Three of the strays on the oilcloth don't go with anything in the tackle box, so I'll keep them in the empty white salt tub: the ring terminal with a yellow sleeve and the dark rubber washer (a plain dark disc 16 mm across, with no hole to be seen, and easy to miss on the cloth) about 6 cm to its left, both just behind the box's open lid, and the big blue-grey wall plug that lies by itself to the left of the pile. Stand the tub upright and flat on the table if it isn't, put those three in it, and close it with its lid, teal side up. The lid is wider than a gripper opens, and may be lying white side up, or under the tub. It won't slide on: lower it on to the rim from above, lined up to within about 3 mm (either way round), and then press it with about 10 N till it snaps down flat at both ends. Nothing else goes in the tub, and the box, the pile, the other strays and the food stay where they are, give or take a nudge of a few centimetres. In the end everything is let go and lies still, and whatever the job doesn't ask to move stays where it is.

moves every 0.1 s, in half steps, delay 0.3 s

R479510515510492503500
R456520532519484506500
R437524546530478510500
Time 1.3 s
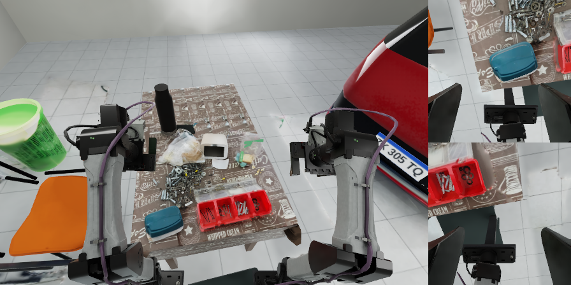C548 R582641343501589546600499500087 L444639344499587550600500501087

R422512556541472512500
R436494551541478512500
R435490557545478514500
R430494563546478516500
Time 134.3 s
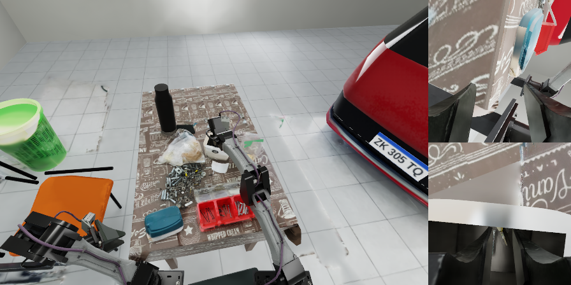C548 R518704431512567573599498485022 L418714312571540558531408526054

R496356505523500511500
R489346485521500509500
R486354461516500508500
R486386433505502504500
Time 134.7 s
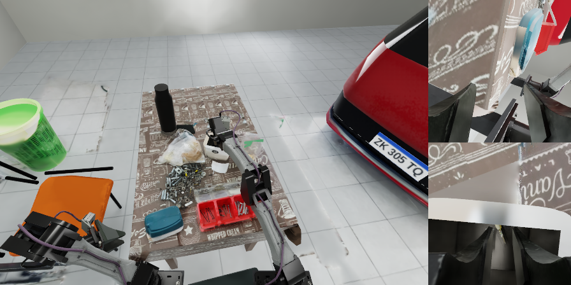C548 R518700430512566574599499485022 L418714312571540558531408526054

R477418418497502500500
R475450424496502498500
R472474424491496494500
R474480427490488493500
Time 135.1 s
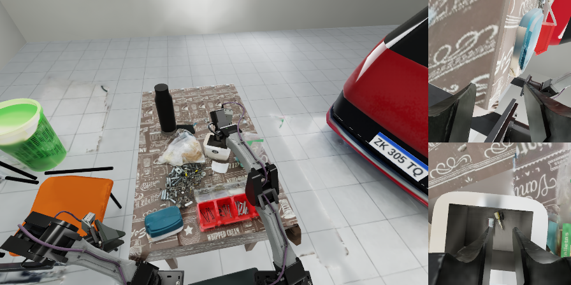C548 R517684424510564576599500487022 L418714312571540558531408526054

R469474434490476493500
R459464433493464493500
R447462434491454494505
R440464435490450493505
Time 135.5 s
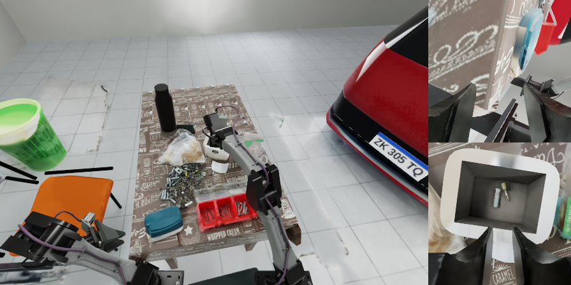C548 R513687412509571570600494493022 L418714312571540558531408526054

R437470434490448493505
R441478429487446492500
R446480423488444494500
R448478422489444495500
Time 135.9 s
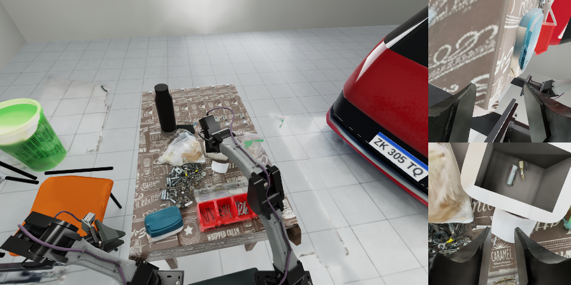C548 R505686404496575566598490516027 L418714312571540558531408526054

R450476420492444496505
R446474423493444497505
R448478422493442497505
R450480420492442499500
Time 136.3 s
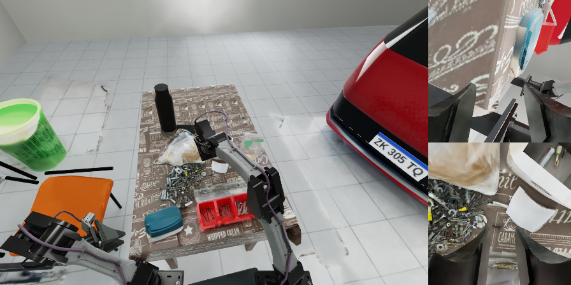C548 R498688393485581557590488542030 L418714312571540558531408526054

R454484417493442500500
R457486413493442500500
R459486409495442504505
R455484411497440507505
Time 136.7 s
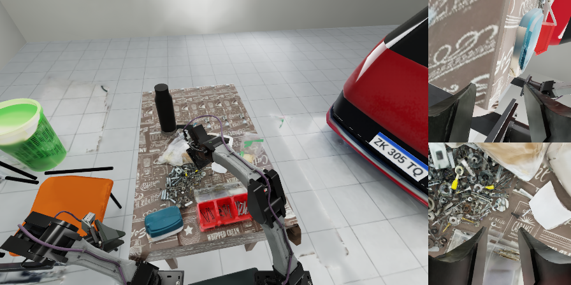C548 R491690383473585546575489565034 L418714312571540558531408526054

R455484414497440510505
R452482421499440513500
R451484422499440513500
R454488420499440513500
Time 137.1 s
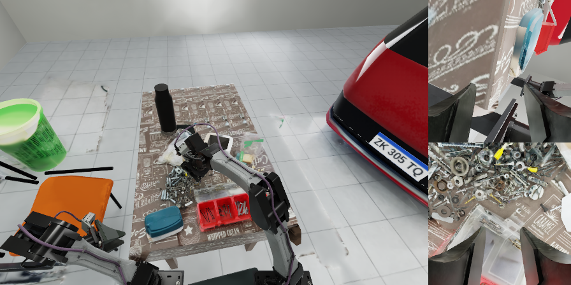C548 R488694368465588530554493584040 L418714312571540558531408526054

R456488416502440516505
R458490412501440519505
R461488412501442522505
R459484423502446523500
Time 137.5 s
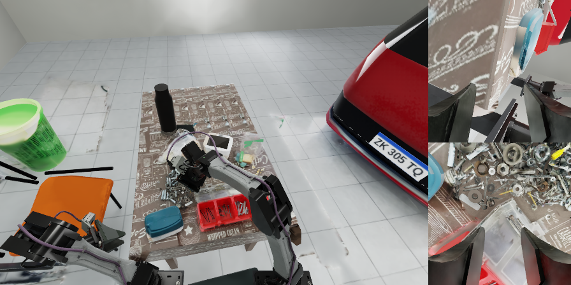C548 R484698356457589515529497596043 L418714312571540558531408526054

R465480441504458522500
R468478449502464520500
R470478455501468519500
R472476458501470519500
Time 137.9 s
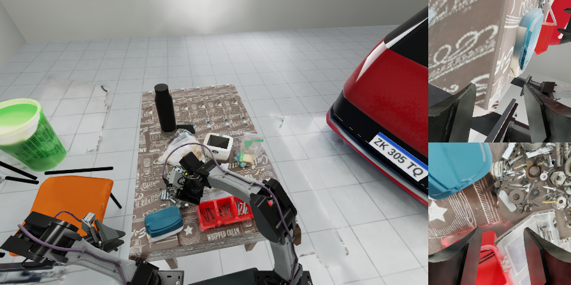C548 R481701344451587501504501600047 L418714312571540558531408526054

R475478462502474516500
R479476464502478516500
R480472472501484514500
R481472474501486514500
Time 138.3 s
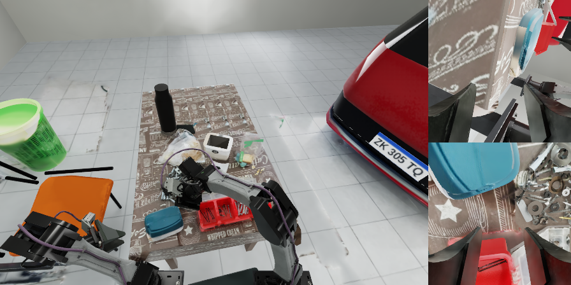C548 R480703339449586494491502600047 L418714312571540558531408526054

R480474475501486514500
R480476470501484512500
R479476468499484513500
R481474474501486512500
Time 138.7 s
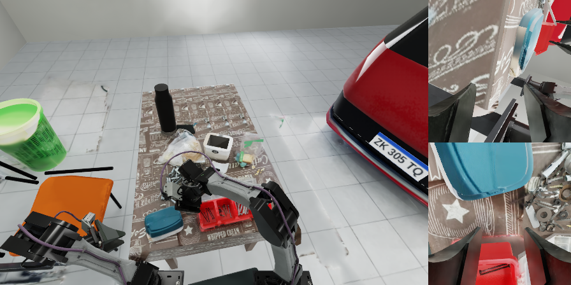C548 R479703337448585491486502599047 L418714312571540558531408526054

R486474481500490510500
R487472485500494510500
R487472485500496510500
R487472485500496510500
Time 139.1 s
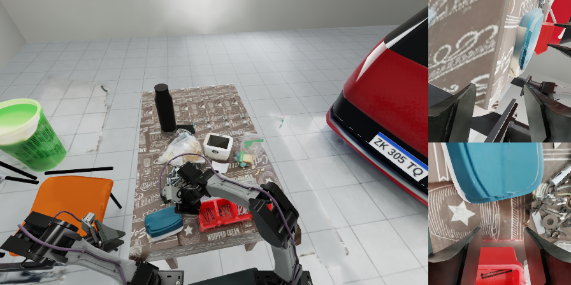C548 R478704334447584488481501598047 L418714312571540558531408526054

R487472485500496510500
R489476488500496510500
R493484493499498506500
R498496497
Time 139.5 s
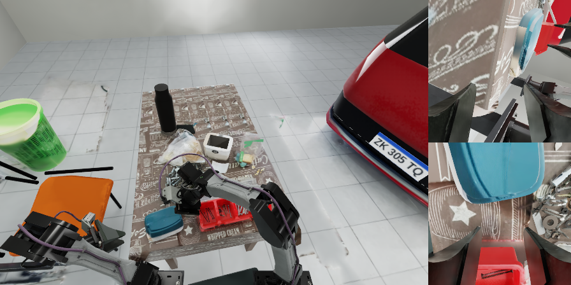C548 R478702333446583488480501598047 L418714312571540558531408526054

hold
hold
hold
hold
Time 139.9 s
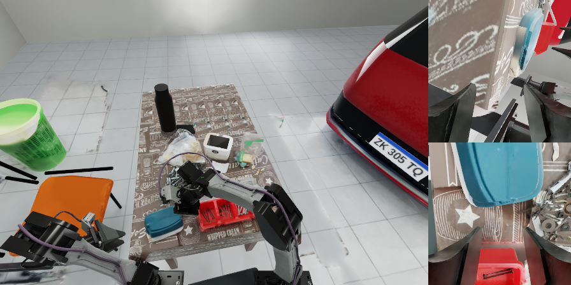C548 R477700333444582487478500598047 L418714312571540558531408526054

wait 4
R501524494499500496500
R503546488501500492500
R504566485502500489500
R509578489502502489500
R507576503503504490500
R505576511504506492500
R490560510503506493500
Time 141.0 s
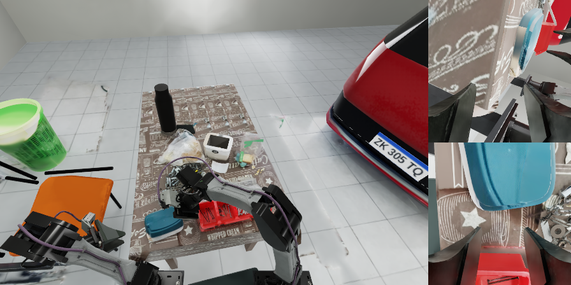C548 R476704329445582485475501597047 L418714312571540558531408526054

R477546506503506493500
R467534502502506496500
R458522503502506496500
R451510511503508498500
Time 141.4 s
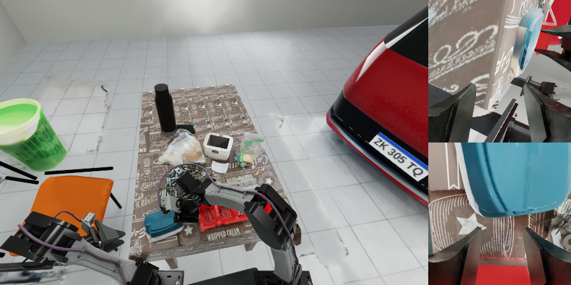C548 R476712328447583485475501597047 L418714312571540558531408526054

R446506514506508498500
R450510509505508496500
R455516506504508495500
R456520505501508494500
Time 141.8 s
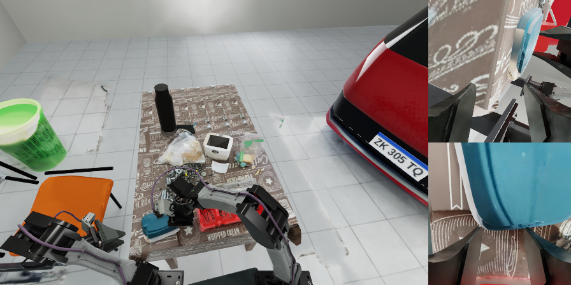C548 R469713326447583485475501597047 L418714312571540558531408526054

R461522504500510493500
R475524506500510493500
R481524504500508490500
R484526505500508490500
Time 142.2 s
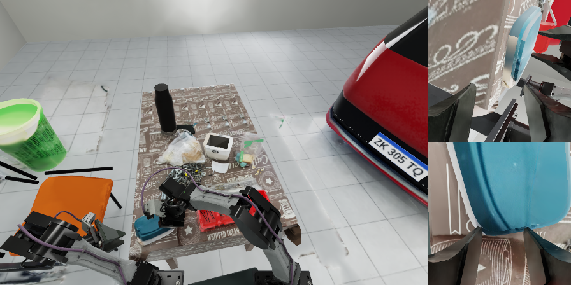C548 R461712325445582486475499597047 L418714312571540558531408526054

R479524505500508490500
R489526505500508490500
R494526505499508488500
R496528505499508488500
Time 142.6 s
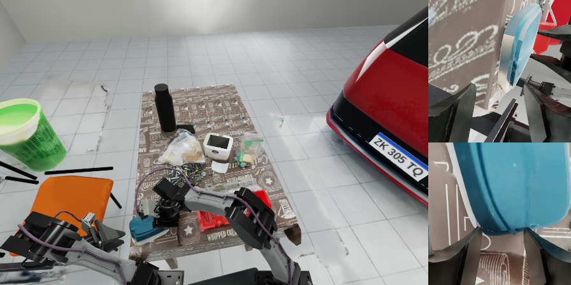C548 R456711325444582487475499597047 L418714312571540558531408526054

R494528505499508488500
R495528504499506488500
R498530504499506488500
R500532503499506488500
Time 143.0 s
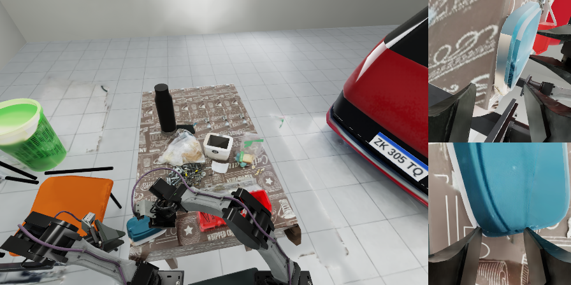C548 R453711324444582487476499597047 L418714312571540558531408526054

R502532503499508488500
R506532505499508488500
R508534504499506488500
R509534506499506488500
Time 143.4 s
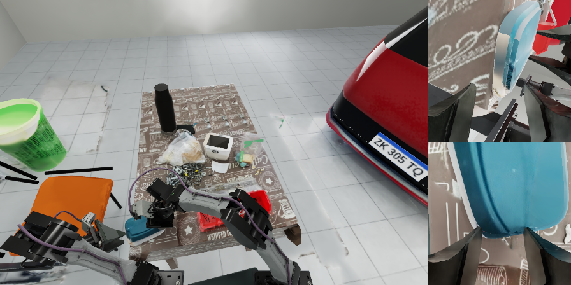C548 R452711324444582487475498597047 L418714312571540558531408526054

R509534506499506488500
R509532506499506488500
R511532505499506488500
R511532502499504488500
